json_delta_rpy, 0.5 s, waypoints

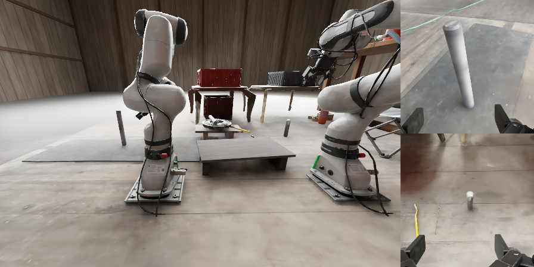R 353 -455 406, 51 0 -86, -1 -100 0, 89. L 415 642 185, -45 68 -58, 87 49 -10, 89. Camera -607 215 436, 94 0 -33, 0 -100 0

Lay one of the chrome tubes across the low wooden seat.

{"left": {"position": {"x": 6.4, "y": 12.6, "z": -1.9}, "rotation": {"roll": 7.6, "pitch": -2.2, "yaw": 2.2}}}
